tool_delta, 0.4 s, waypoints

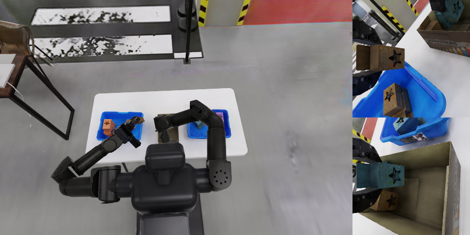R -37 1274 644, 22 83 52, -96 29 -5, 50. L -273 1217 617, 15 66 74, -79 53 -32, 50. Camera 1397, 1 89 47, 100 -1 0

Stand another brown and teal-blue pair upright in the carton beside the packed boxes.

R504504543499501500495 L500500500500500500495
